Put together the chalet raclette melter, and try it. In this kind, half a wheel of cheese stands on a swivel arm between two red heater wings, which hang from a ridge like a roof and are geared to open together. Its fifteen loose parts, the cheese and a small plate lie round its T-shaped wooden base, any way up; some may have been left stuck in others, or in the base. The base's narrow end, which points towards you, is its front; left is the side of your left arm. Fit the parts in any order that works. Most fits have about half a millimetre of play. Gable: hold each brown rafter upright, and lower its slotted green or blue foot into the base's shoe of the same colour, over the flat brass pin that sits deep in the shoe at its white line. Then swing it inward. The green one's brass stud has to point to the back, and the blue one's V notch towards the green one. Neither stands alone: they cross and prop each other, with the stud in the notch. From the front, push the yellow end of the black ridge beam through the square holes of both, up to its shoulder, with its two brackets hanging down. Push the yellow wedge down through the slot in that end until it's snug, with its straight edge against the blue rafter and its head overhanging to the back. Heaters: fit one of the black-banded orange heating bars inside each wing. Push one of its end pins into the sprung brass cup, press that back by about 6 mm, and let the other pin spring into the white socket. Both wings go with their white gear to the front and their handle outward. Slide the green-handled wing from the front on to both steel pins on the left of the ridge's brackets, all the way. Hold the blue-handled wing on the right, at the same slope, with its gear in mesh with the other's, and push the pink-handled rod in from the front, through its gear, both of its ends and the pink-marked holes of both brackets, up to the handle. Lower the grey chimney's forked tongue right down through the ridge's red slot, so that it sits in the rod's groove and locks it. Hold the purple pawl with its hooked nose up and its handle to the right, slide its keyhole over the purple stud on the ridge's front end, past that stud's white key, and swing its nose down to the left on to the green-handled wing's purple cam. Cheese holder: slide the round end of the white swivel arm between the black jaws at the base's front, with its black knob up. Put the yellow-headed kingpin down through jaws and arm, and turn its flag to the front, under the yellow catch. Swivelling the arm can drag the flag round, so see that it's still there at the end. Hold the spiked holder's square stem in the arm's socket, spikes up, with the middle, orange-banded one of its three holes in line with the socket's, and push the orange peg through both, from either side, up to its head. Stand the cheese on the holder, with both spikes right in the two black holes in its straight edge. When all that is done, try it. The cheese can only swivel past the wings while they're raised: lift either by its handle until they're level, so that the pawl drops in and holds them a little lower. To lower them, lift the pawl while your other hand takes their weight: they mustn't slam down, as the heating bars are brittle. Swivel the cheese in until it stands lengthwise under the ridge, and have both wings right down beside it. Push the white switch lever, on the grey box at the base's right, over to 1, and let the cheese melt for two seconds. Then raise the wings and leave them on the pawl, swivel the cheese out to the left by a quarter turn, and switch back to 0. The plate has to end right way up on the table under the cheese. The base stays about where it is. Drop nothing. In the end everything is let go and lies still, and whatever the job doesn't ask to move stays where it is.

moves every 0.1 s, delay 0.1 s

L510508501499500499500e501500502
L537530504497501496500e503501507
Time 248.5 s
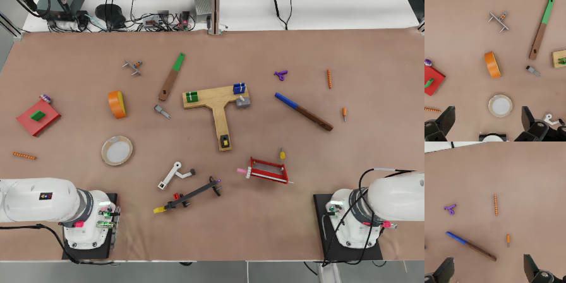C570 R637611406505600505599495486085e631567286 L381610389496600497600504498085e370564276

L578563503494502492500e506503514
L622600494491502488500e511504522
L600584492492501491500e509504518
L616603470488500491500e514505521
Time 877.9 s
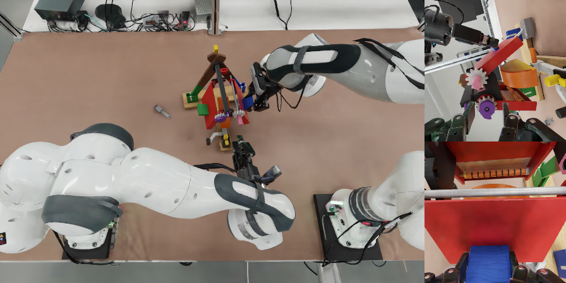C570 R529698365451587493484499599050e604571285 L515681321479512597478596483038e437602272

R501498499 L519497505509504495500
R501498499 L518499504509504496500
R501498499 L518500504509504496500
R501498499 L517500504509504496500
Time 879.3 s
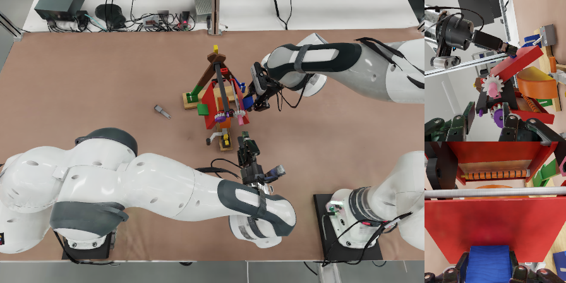C570 R529697365450586493483498598050e604571285 L519677323483501599481598495038e438605270

L509506501503502498500
L506505500
L503503500
L502500500
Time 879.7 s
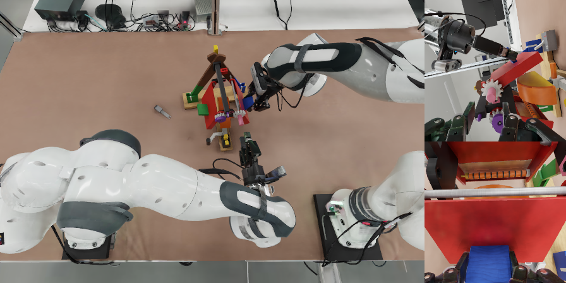C570 R529697365450586493483498598050e604571285 L521679324485499599482598498038e439607270

L502498500
L502498500
L501498500
hold
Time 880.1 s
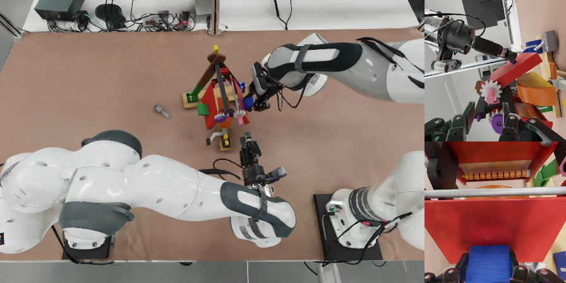C570 R529697365449586492483499598050e605571285 L522679324485499599483598498038e440607270

hold
hold
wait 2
L499498511
L497498521
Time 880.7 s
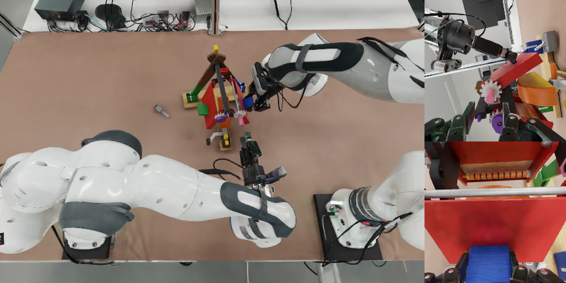C570 R529697365449586492483499598050e605571285 L522678324485499599483598499038e440607270

L496498521
L496500524
L496502523
L497502522497502500500
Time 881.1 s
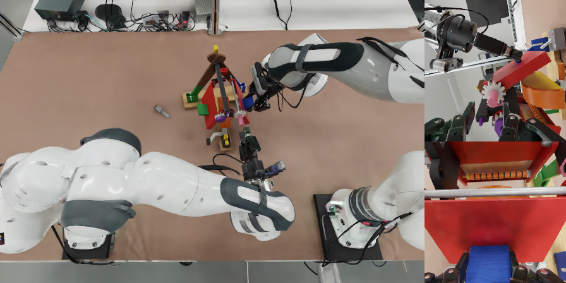C570 R529697365449586492483499598050e605571285 L521677329483496599483598501038e440607271

L497503518496502500500
L497502516496502500500
L497502514497503500500
L497501513497503500500
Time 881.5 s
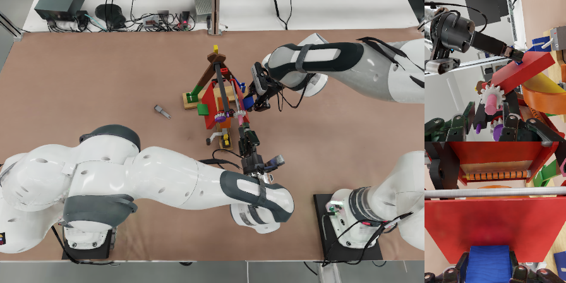C570 R529697365449586492483499598050e605571285 L520678333483496598483599501038e440608273

L497501513497503500500
L496501514497503500500
L496501513497503500500
L496501510496503500500
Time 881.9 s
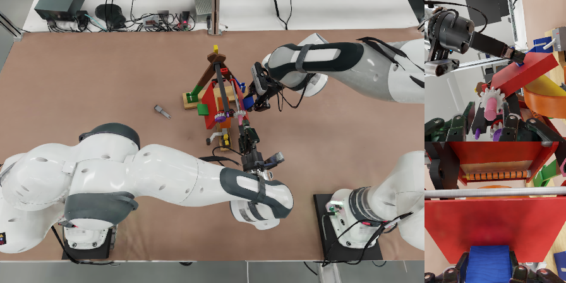C570 R529697365449586492483499598050e605571285 L521678336483496598483599501038e439608274

L496501507496503500500
L496500505497503500500
L496499504497503500500
L496499504497503500500
L496499504497503500500
L496499504497503500500
L496499504497503500500
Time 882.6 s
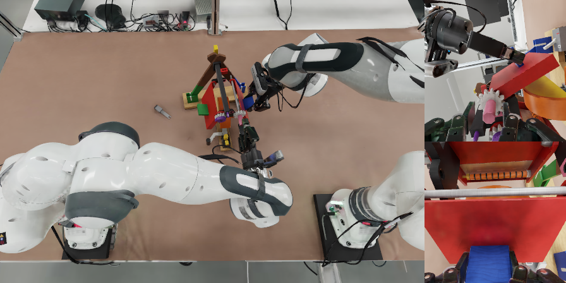C570 R529697365449586492483499598050e605571285 L520678337483496598483599501038e439607275

L496499504497502500500
L495500503
L496501501
L497503499
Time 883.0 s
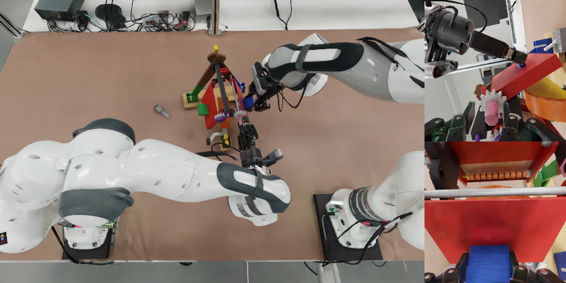C570 R529697365449586492483499598050e605571285 L520677338485498599483599499038e438605275

L498504498
L499505498
L499504498
L499503499
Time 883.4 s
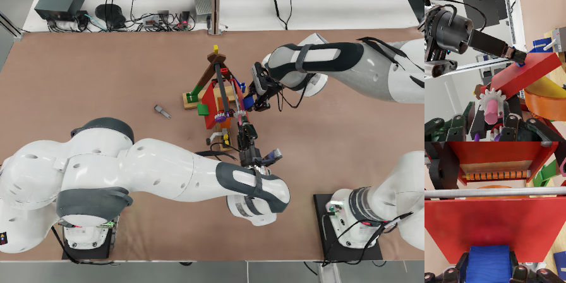C570 R529697365449586492483499599050e605571285 L520677338485498599483599499038e437604276

L500502499
hold
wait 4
L500501500499500500462
L500501500500500500462
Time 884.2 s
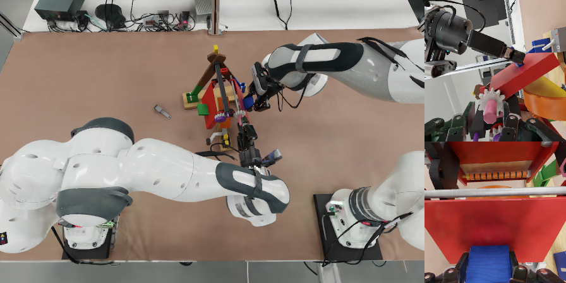C570 R529697365449586492483498598050e605571285 L520678338485499599483599499037e437604276

L500501500500500500463
L500500500500500500480
L499500500500500500483
L499500500500500500483
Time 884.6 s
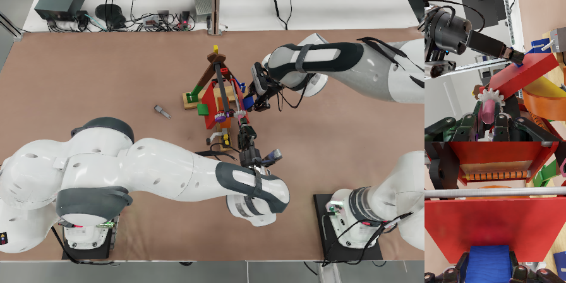C570 R529697365449586492483499598050e605571285 L520678338485499599483599498016e437604276

L499500500500500500483
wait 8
L500500497
L501500494
L501500493
L502500490
L502500487
L502499486
L502499485
L501499484
L501498485
